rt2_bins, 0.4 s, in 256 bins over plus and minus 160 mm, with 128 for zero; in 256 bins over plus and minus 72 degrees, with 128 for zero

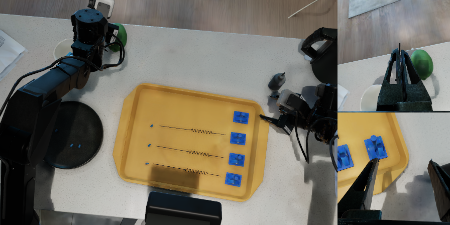R 482 -203 87, 32 70 -64, 93 -36 8, 57. L 611 285 231, 85 16 -50, -2 -94 -33, 2. Camera 144 24 1118, 26 4 -96, 17 -99 0

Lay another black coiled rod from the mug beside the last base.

0 174 94 110 168 117 109 104 102 42 103 135 144 88 255
